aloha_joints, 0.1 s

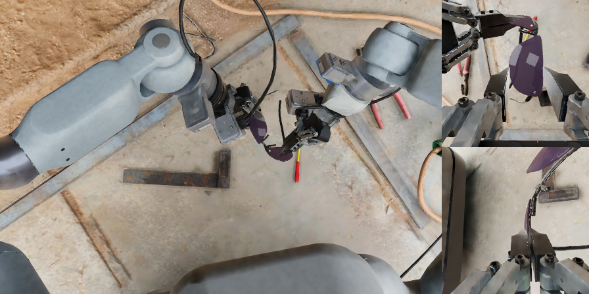R joints -12 37 -63 81 42 -15 -59, 288 -128 163, -34 64 -69, 87 -5 -48, 3. L joints 8 -63 53 -87 19 -27 59, 347 -82 215, -24 -47 -85, -18 88 -44, 32. Camera 109 27 1451, 16 -3 -99, -19 -98 0
[0.143, -1.093, 0.929, -1.524, 0.325, -0.476, 1.030, 0.32, -0.210, 0.650, -1.096, 1.419, 0.740, -0.256, -1.029, 0.03]

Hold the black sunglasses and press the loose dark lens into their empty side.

[0.145, -1.101, 0.930, -1.511, 0.328, -0.476, 1.026, 0.18, -0.210, 0.650, -1.096, 1.419, 0.740, -0.256, -1.029, 0.00]
